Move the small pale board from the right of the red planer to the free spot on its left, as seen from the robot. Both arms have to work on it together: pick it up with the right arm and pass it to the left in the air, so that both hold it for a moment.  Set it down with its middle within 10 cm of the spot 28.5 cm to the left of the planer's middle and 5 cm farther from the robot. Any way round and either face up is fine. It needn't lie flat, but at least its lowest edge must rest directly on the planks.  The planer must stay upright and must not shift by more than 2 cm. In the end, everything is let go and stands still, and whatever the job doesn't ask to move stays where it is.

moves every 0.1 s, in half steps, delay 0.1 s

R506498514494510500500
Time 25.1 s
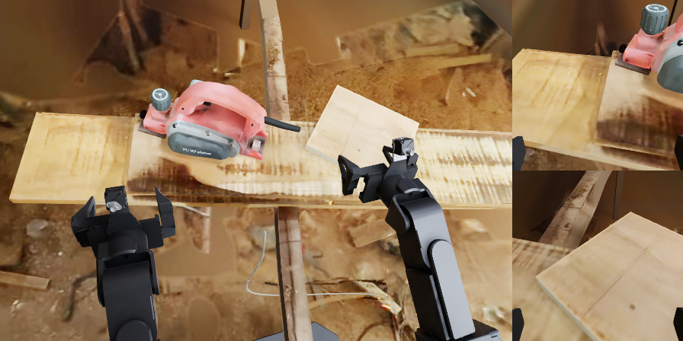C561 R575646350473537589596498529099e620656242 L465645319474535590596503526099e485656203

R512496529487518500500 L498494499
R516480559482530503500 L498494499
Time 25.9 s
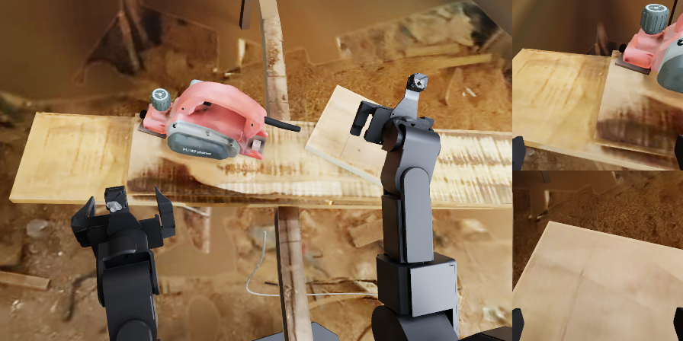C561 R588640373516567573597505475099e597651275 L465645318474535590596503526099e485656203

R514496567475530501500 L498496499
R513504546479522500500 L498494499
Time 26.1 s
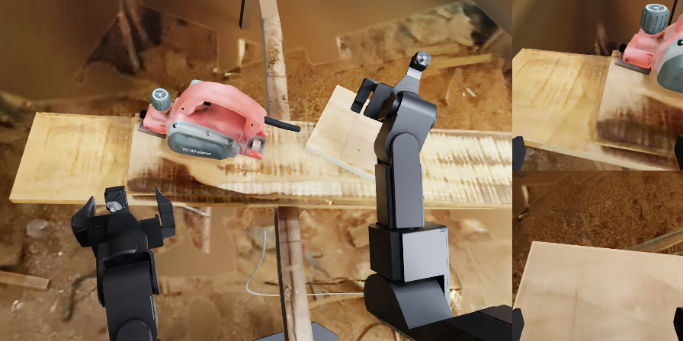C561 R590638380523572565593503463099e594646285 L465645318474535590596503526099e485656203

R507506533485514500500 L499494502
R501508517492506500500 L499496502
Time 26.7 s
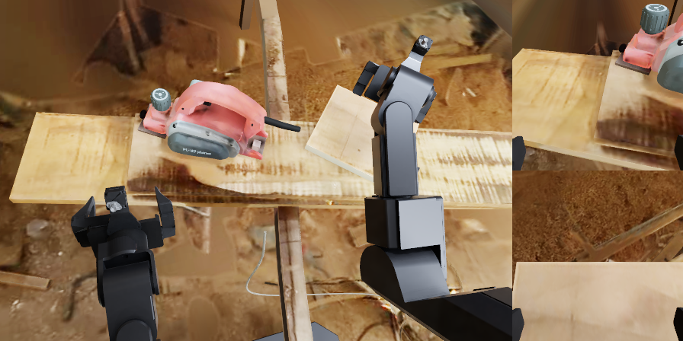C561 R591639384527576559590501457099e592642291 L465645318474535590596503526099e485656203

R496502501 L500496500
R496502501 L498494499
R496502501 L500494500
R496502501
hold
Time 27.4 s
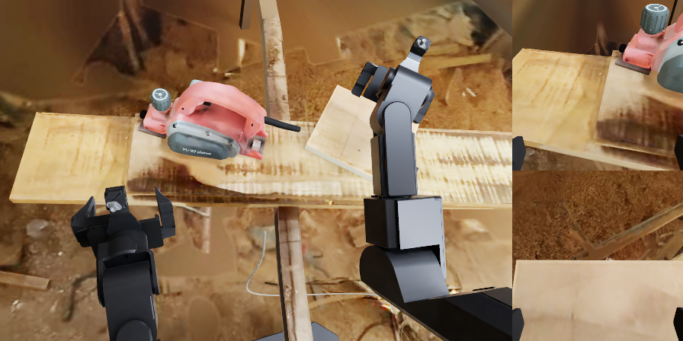C561 R591640384527577558590501457099e592642291 L465645318474535590596503526099e485656203

hold
R507506517498500501500
R517516534495500503500
R538532561491502503500
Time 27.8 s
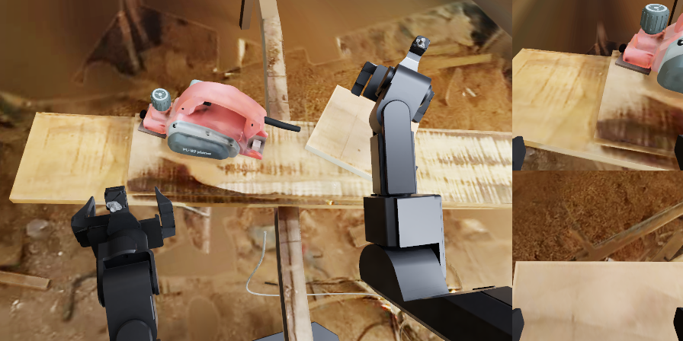C561 R590641386525578558591502458099e591641293 L465645318474535590596503526099e485656203

R558544578486502504500
R573554578482504503500
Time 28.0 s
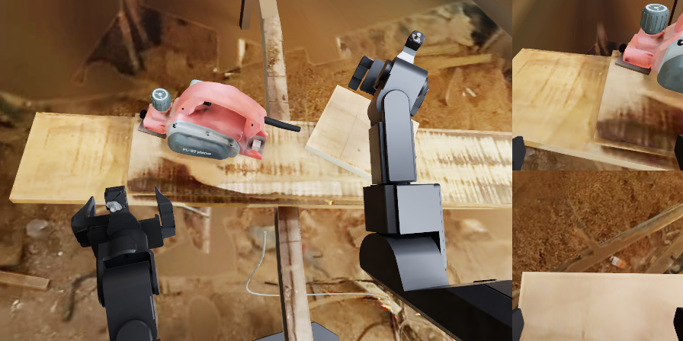C561 R592644394522580555591503459099e593637298 L465645318474535590596503526099e485656203

R569556569482504503500
R544568542482502503500
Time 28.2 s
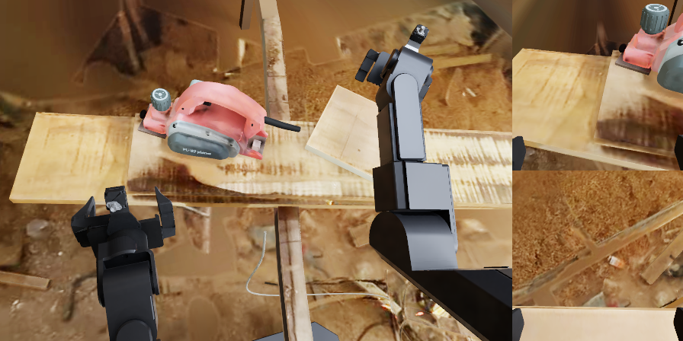C561 R598648402522583552591502458099e595632303 L465645318474535590596503526099e485656203

R533572522484504504500
R524576505486502504500
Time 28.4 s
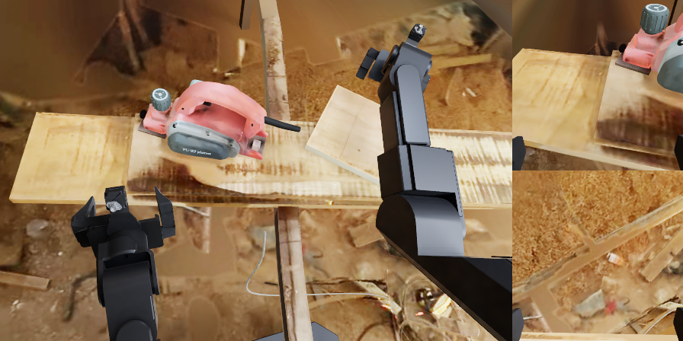C561 R599654405521585549591502458099e596630306 L465645318474535590596503526099e485656203

R523574499487502502500
R523556499491504502500
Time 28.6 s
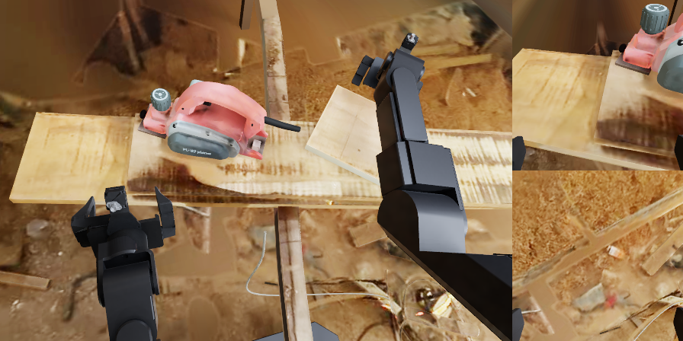C561 R599662405520587545591501458099e597629307 L465645318474535590596503526099e485656203

R523540499493504502500
R514516481
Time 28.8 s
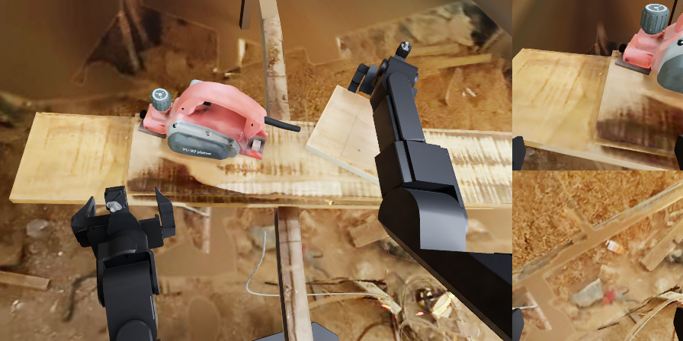C561 R599666404519588543591501458099e597628307 L465645318474535590596503526099e485656203

R505506462
R498508451
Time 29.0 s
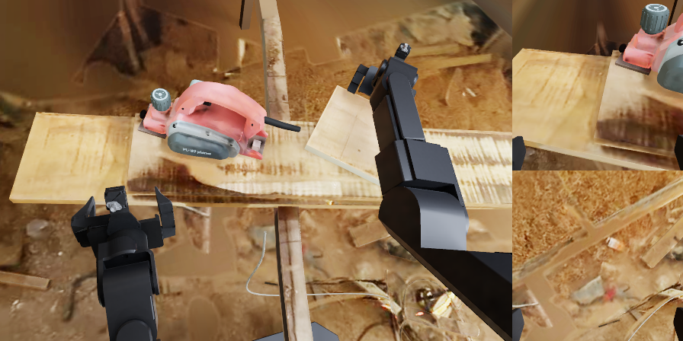C561 R600665403519589542590501456099e597630306 L465645318474535590596503526099e485656203

R488516448
R484516441498496501500
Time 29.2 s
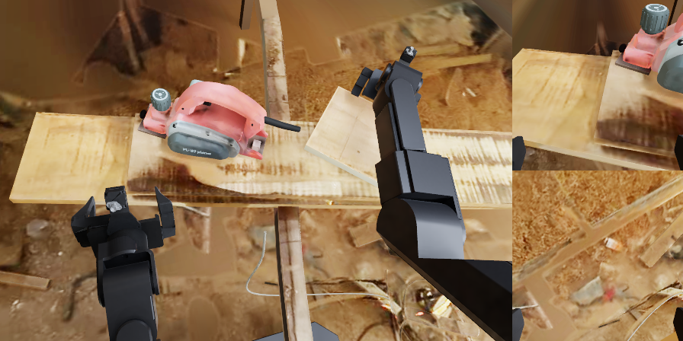C561 R600664399520588544590501456099e597634302 L465645318474535590596503526099e485656203

R489518432493494502500
R498520424493494502500
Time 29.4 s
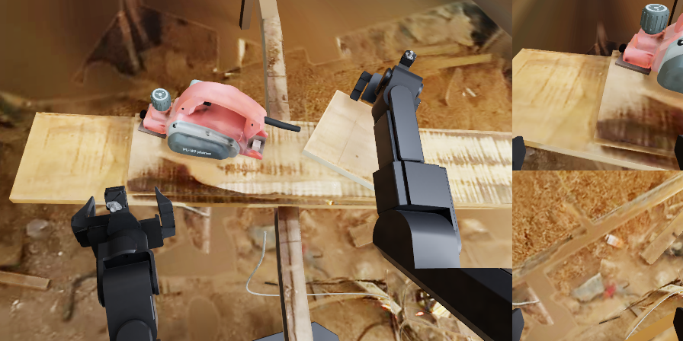C561 R598663394518588543590502457099e596637298 L465645318474535590596503526099e485656203

R499522425491494502500
R500524423492492500500
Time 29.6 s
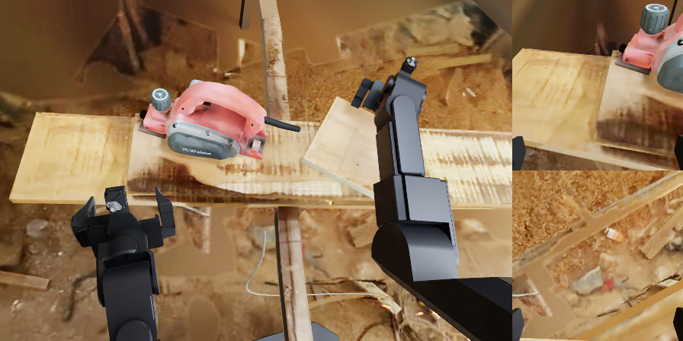C561 R598663388516589542591503459099e597641294 L465645318474535590596503526099e485656203

R498524422492492500500
R499528418491494502500
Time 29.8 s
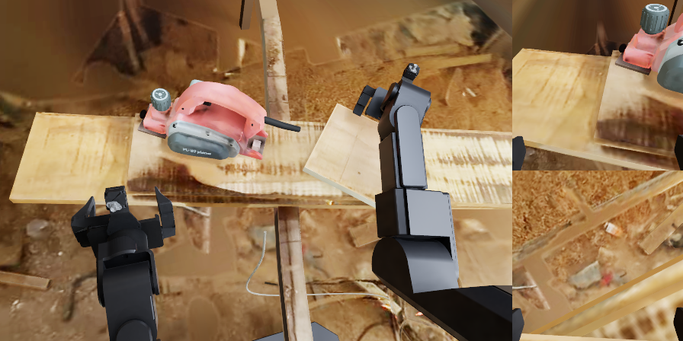C561 R598663383515590541592502461099e598644289 L465645318474535590596503526099e485656203

R499530420489494501500
R497530420489492501500
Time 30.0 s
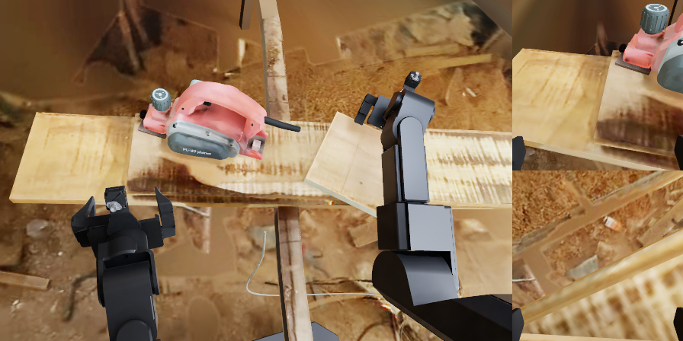C561 R598663377514591540593503463099e599647285 L465645318474535590596503526099e485656203

R497530418489492501500
R497510439495488490500
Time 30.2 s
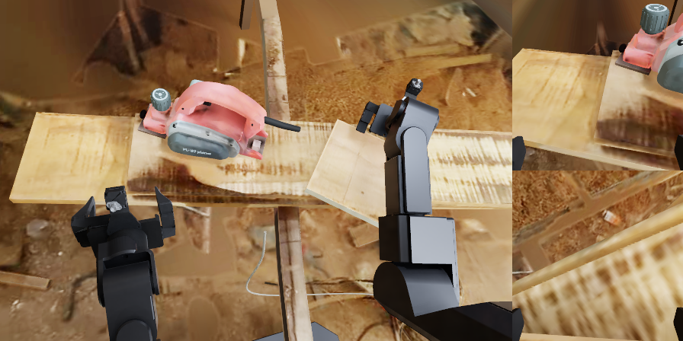C561 R598663371513591539594502465099e600649281 L465645318474535590596503526099e485656203

R498488464498484479500
R499454477505476464500e509508484
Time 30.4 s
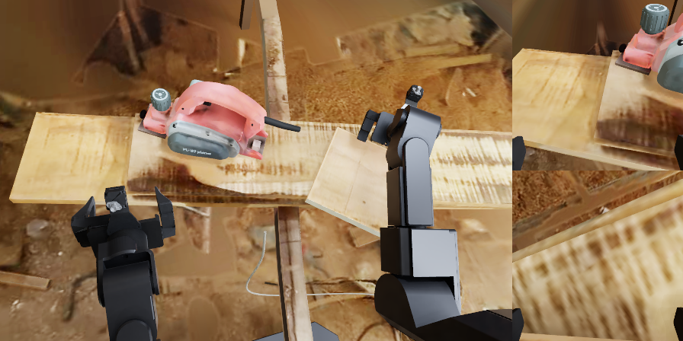C561 R597662368516591539595496470099e600650278 L465645318474535590596503526099e485656203

R505422485512470453500e495508482
R498422466518472453471
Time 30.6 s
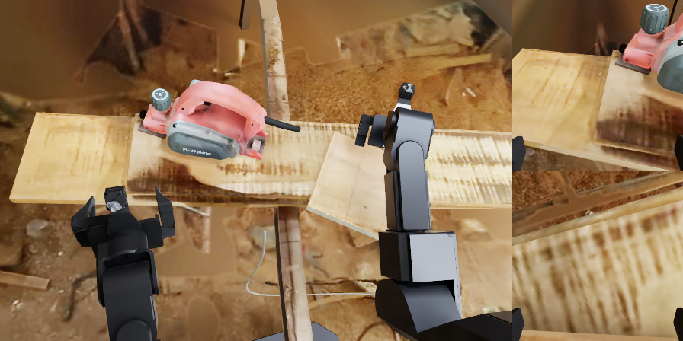C561 R599656367529586543596478480099e600651277 L465645318474535590596503526099e485656203

R478438449519472458471
R468468411515464450483
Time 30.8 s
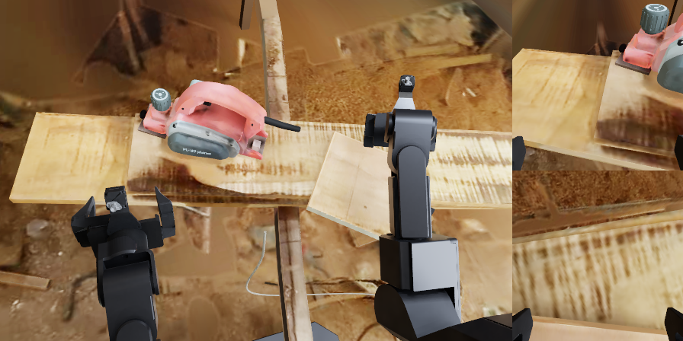C561 R596649363536578551593465487069e601652273 L465645318474535590596503526099e485656203

R470478391517462444500e521536381
R469476380520460441500e522532365
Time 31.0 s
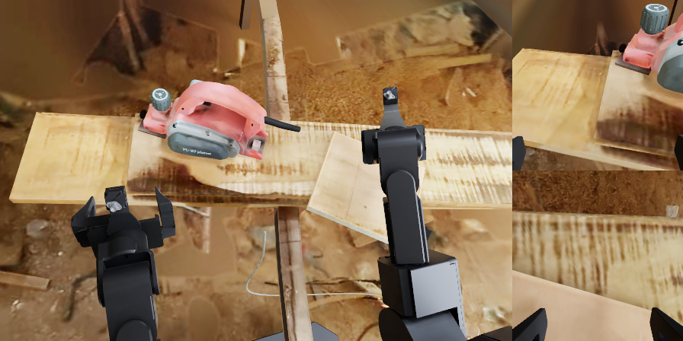C561 R593647354546565561583444498069e603655263 L465645318474535590596503526099e485656203

R459478373517462449500
R445480375516458446500
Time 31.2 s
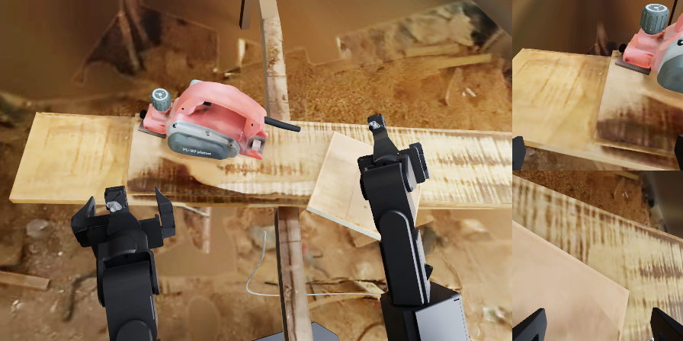C561 R590645342550552569571429503069e606657251 L465645318474535590596503526099e485656203

R455484378517458443500e556498377
R465508385516458440500e568488376
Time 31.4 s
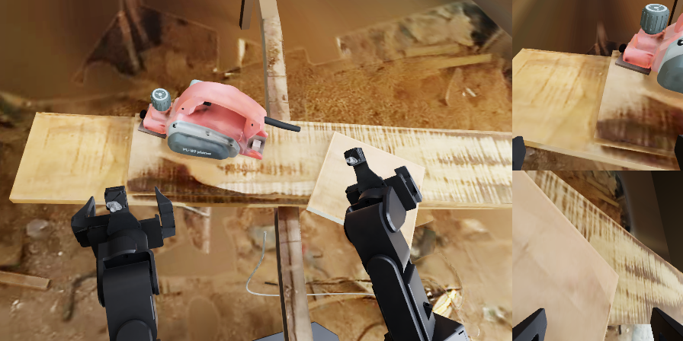C561 R585642331549535580552415505069e611658239 L465645318474535590596503526099e485656203

R465536381512460445500
R466552404510462447500
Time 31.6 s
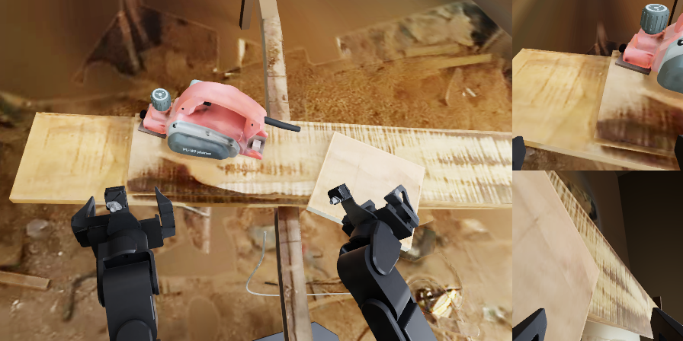C561 R581643320544520587535406504069e618656229 L465645318474535590596503526099e485656203

R479566425507466450500
R485584458504478459500e545482474
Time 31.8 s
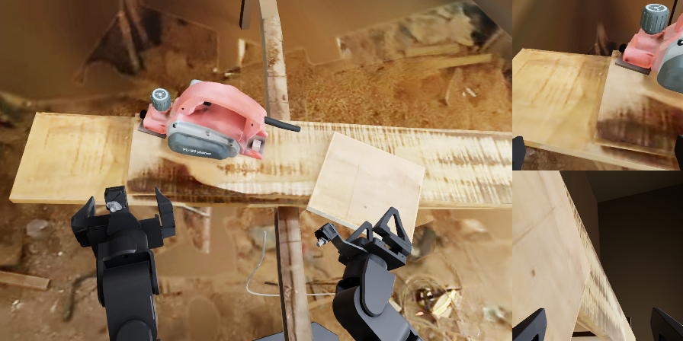C561 R578648313538509592518402502069e625654225 L465645318474535590596503526099e485656203

R497596480503490468500e520492487
R506590493499498477500
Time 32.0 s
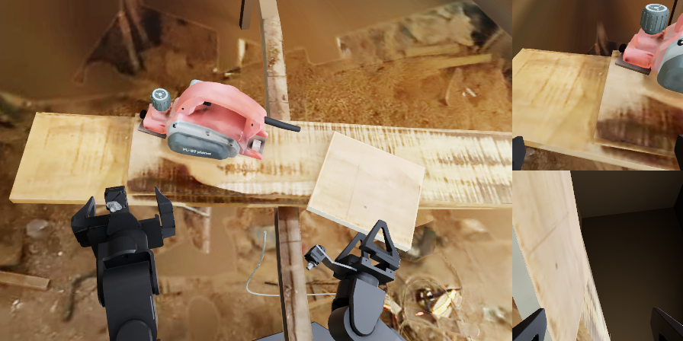C561 R577655311534502594508400499069e627653223 L465645318474535590596503526099e485656203

R509570498497500482500
R508534500500500492500
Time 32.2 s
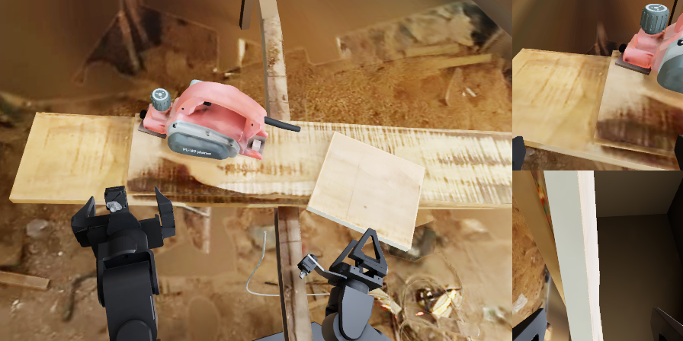C561 R577662310534501594503400500069e627653223 L465645318474535590596503526099e485656203

R508514502
R505500504
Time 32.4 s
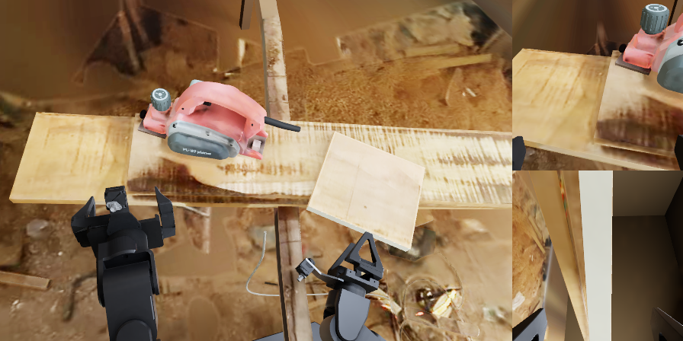C561 R577664310534501594502400500069e627653223 L465645318474535590596503526099e485656203

R506498502
R505498504
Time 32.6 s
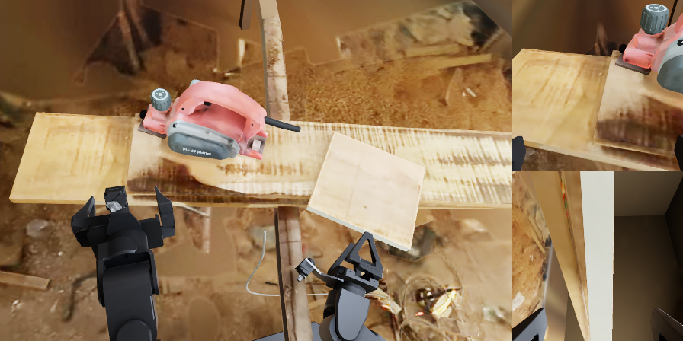C561 R577664310534501594502400500069e627653223 L465645318474535590596503526099e485656203

R505498504
R506498502
R506498502
R506500502
R506500502
R506500502
R506500502
R506500502
R510500522501500498481
R513500541501502498481
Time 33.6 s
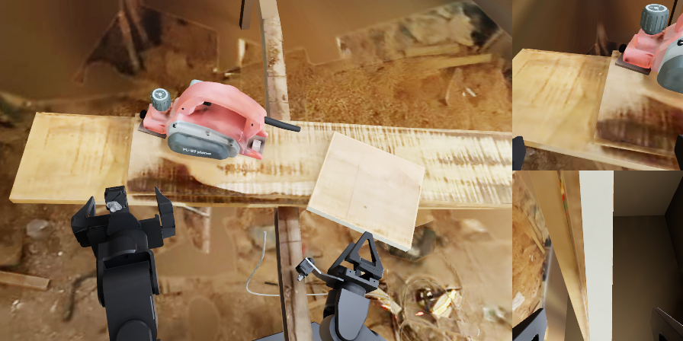C561 R577664311534501594502400500061e627653225 L465645318474535590596503526099e485656203

R517498561501502498490
R516498565
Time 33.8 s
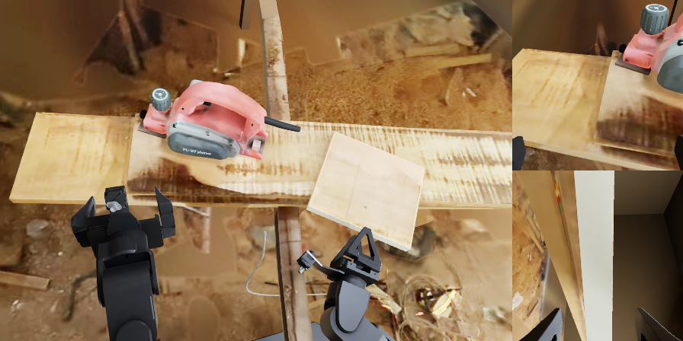C561 R578663317535501594502400500049e627654228 L465645318474535590596503526099e485656203

R516500553501502498500
R513502541
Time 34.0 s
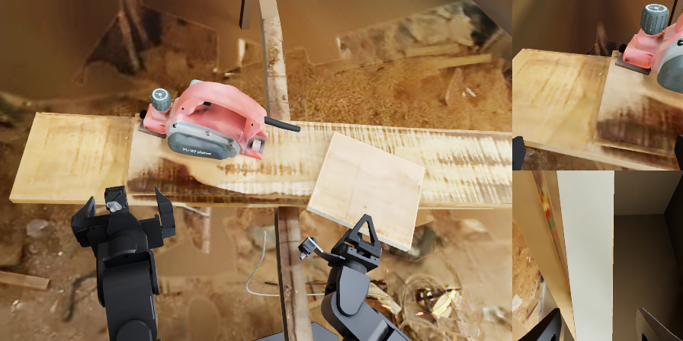C561 R579663323535500593502400499049e626654232 L465645318474535590596503526099e485656203

R508506521498502499460
R506504508499502498460
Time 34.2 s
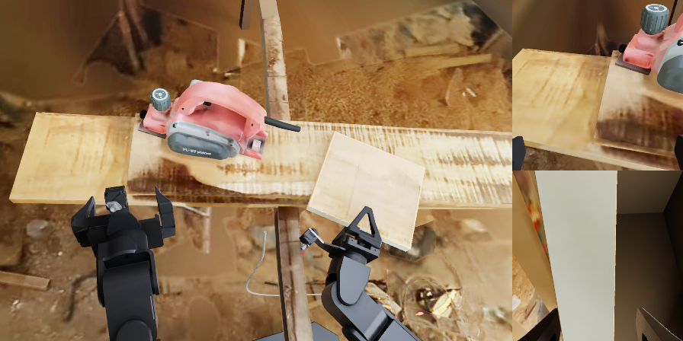C561 R580663325536500593502400499036e626654233 L465645318474535590596503526099e485656203

R504506499498500499464
R502500501500498500483
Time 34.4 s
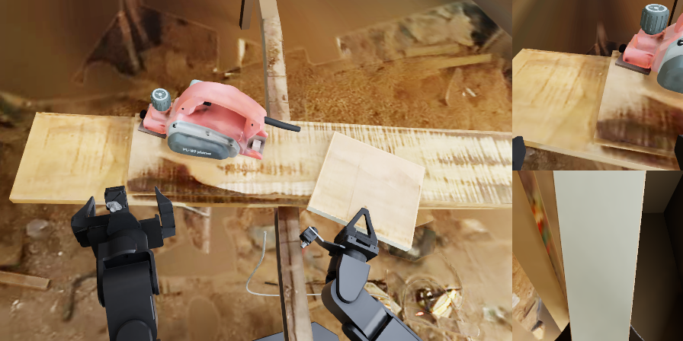C561 R580663325536500593500400500018e626654234 L465645318474535590596503526099e485656203

R502500499500500500483
R502500499500500500483
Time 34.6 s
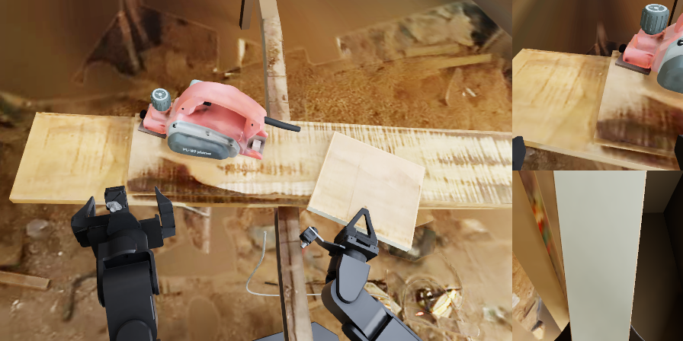C561 R580664325536500593500400500019e626654234 L465645318474535590596503526099e485656203

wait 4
R505478497
R508454494
R510420488
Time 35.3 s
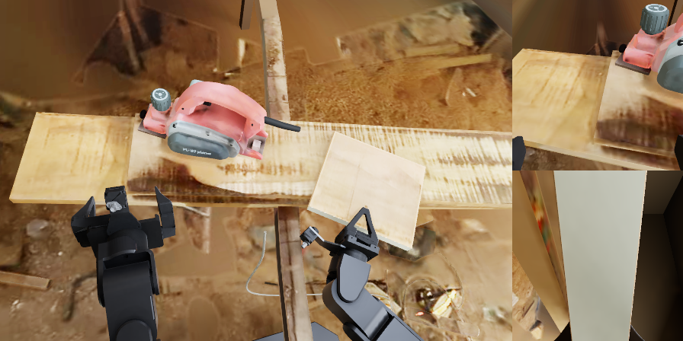C561 R580662326536502593498400503019e627654234 L465645318474535590596503526099e485656203

R511392484507500506490
R510372486510500509490
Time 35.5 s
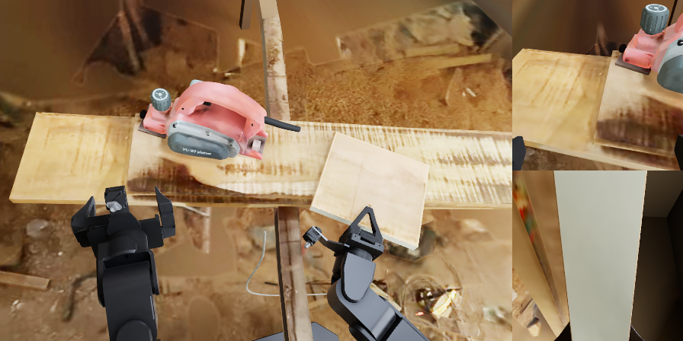C561 R581656323535504593497400505019e628654233 L465645318474535590596503526099e485656203

R512368489510500509490
R516368488510502507490 L503478490
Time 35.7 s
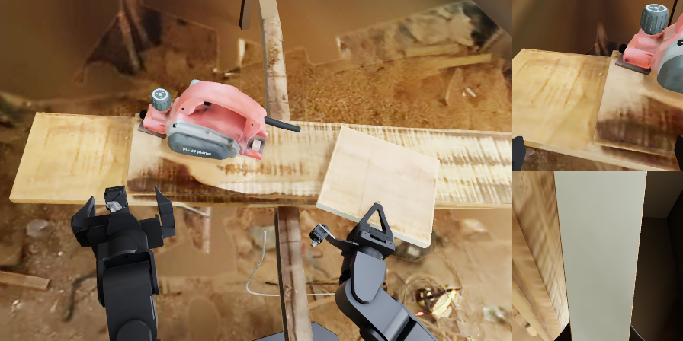C561 R582647323535504594497400505019e629653232 L465645318474535590596503526099e485656203

R516370488510502507490 L504456478
R513372491512494510490 L514422467
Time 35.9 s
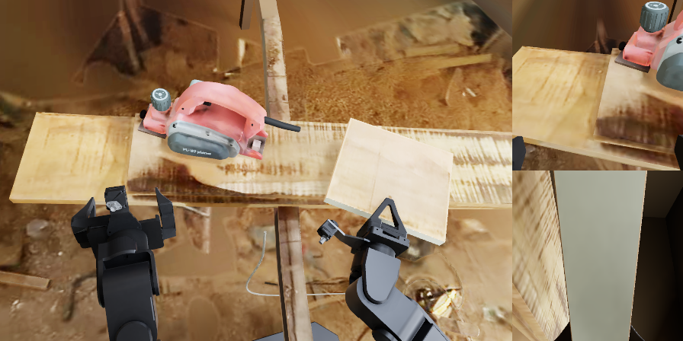C561 R583638321536504593496400506019e629653233 L466642317475537589596504526099e485656203

R510368495514486510490 L518410460
R507374498514468508490 L522418467513512519481
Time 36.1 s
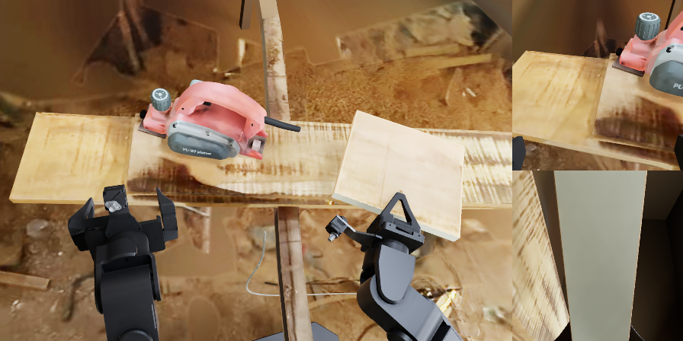C561 R583629320531505595497400506019e630653235 L468634313475538589596503526099e485656203

R504380499514454510490 L523436478520524537481
R496396501515452506490 L521472479513530548490
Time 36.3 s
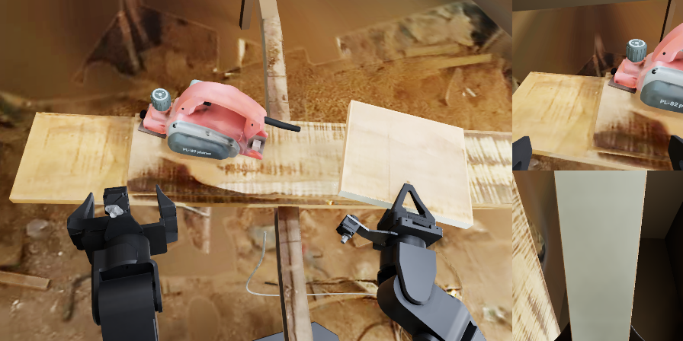C561 R581622321512506599498400507019e636651238 L470625312478525594597513520079e481655200

R486406504517456507490 L525484485514532552500
R460430509513452506490 L530484490516532551500
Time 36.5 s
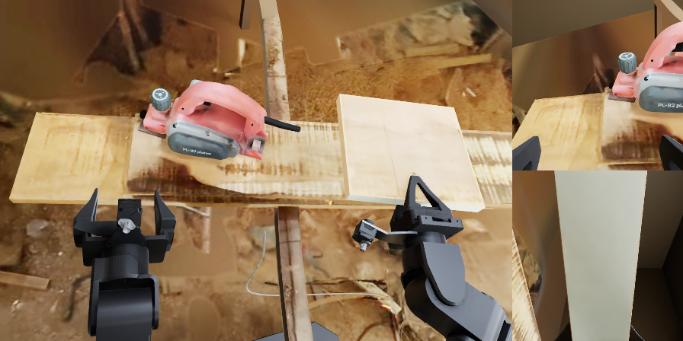C561 R579616322495504600500400504019e643648242 L472622310485515598595530510079e474652195

R446446513511452503490e549464575 L532488491514534550500
R437454517511452505490e541464581 L534488491514534552500
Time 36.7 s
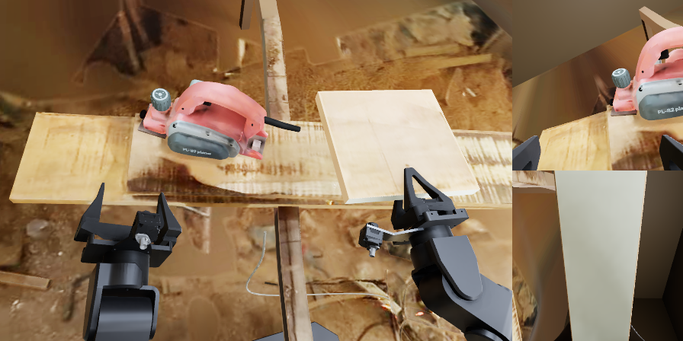C561 R573613322477503597501400503019e648644249 L476620310495506600589546502079e467648192

R431462521511450503490 L529490492516532553500
R429476521506450502490 L533492493514534550500
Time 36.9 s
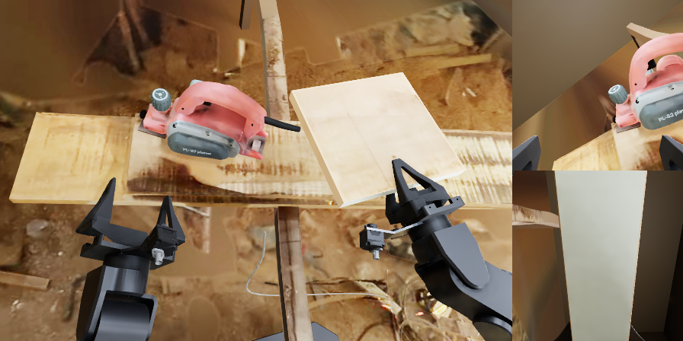C561 R566609324459500591502400500019e651641256 L479616309506498600578563497079e460644190

R432478524504452501490 L531496495514534552500
R432472524508452502490 L526490497516532553500
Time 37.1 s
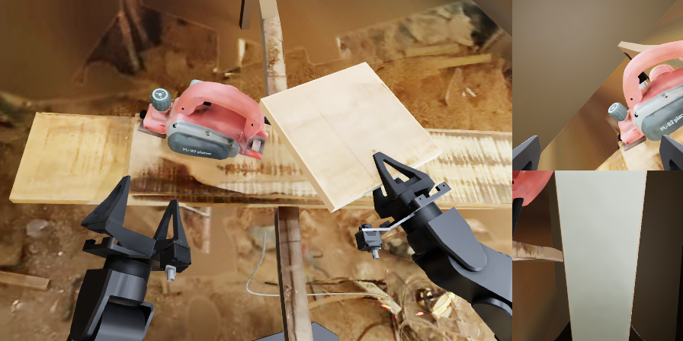C561 R558609325441501581501400502019e653638262 L483615308520494598564577492079e453640190

R432470526510454503490 L525484501516532551500
R431476523506452502490 L527484502516532551500
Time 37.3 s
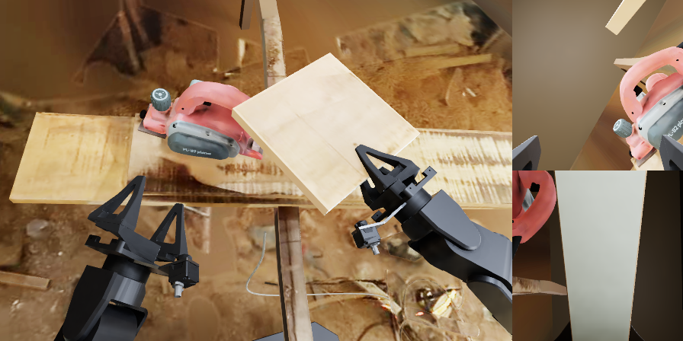C561 R550607327428499569502400500019e652635270 L487612307533492594548587491079e447635191

R430478525503452503490e484468583 L525488501518532553500
R436476527505456504490 L522488502516530551500
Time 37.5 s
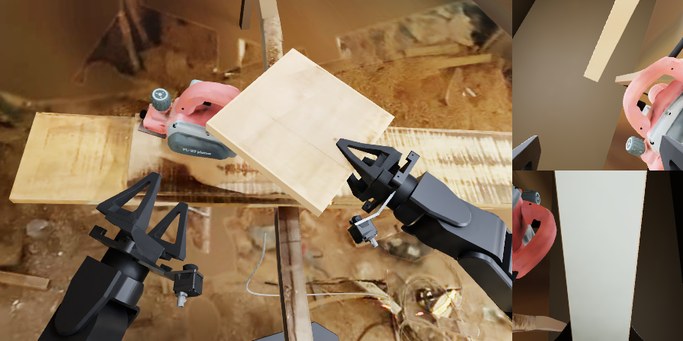C561 R543607328416498554502400501019e651632277 L490610306546492589529596493079e441630194

R440478528506458502490 L518490503515528548500
R454482522503470503490 L511494505512522537500
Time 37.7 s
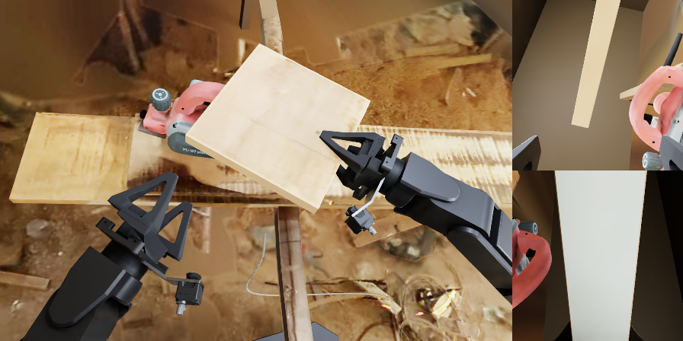C561 R537606330408498539502400500019e649630284 L493608306556496582511599498079e436626197

R467482519503482505490 L507498506507514525500
R481482507501492504490 L498506508502504513500
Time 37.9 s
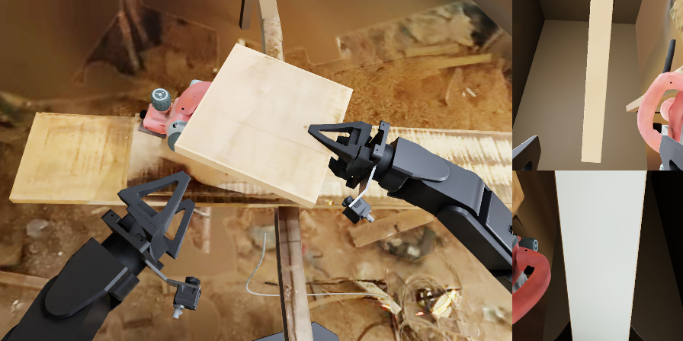C561 R535606332406499534501400499019e648628288 L495607305562498579502600501079e433623199

R484480497500496506490 L491508508
R488474492504496507490 L489510507
